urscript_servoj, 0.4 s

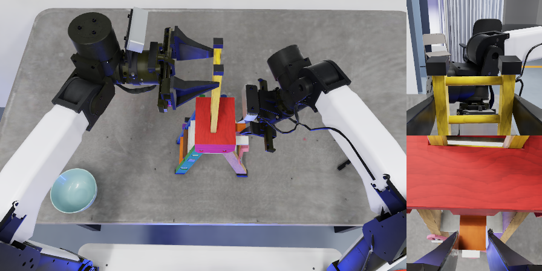R joints 25 102 99 -71 -28 -63, 323 -72 202, 0 52 -86, 100 1 0, 22. L joints -21 90 86 4 69 1, 326 6 417, 0 -100 -1, -100 0 2, 61. Camera 13 15 839, 41 1 -91, 2 -100 0
servoj([0.4376, 1.7859, 1.7324, -1.2349, -0.4895, -1.0973]) # right
rq_move(192) # right
servoj([-0.3738, 1.5758, 1.5070, 0.0698, 1.2051, 0.0137]) # left
rq_move(79) # left

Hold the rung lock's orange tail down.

servoj([0.3362, 1.7050, 1.4651, -0.9633, -0.7536, -1.1148]) # right
rq_move(255) # right
servoj([-0.3705, 1.5665, 1.5172, 0.0805, 1.2214, 0.0143]) # left
rq_move(197) # left
